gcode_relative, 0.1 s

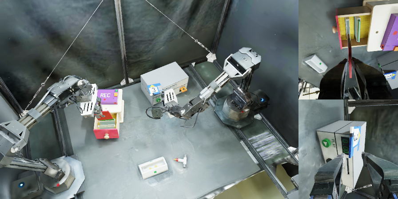R 171 -109 144, 90 9 -43, 43 4 90, 30. L 140 210 219, -3 -20 -98, 92 -38 5, 5. Camera -480 242 1075, 56 -24 -80, -39 -92 0

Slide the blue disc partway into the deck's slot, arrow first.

T1 G91 G1 X0.0 Y0.1 Z0.5 A0.0 B0.0 C0.0 S30.7
T2 G91 G1 X0.3 Y0.2 Z-3.2 A0.0 B0.1 C0.2 S0.0
